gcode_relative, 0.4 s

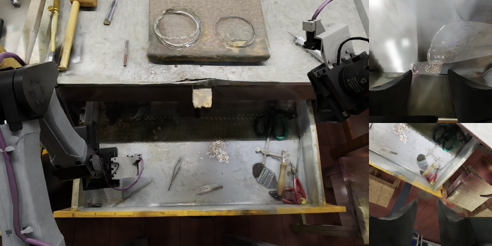R 291 -250 99, 21 13 -97, 50 -87 -1, 34. L 250 302 -242, 16 0 -99, -98 -8 -16, 63. Camera 100 43 531, 37 -3 -93, -2 -100 2

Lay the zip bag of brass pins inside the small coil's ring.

T1 G91 G1 X0.0 Y0.0 Z0.0 A0.0 B0.0 C0.0 S34.5
T2 G91 G1 X1.2 Y0.4 Z-6.0 A0.0 B0.0 C0.0 S64.2
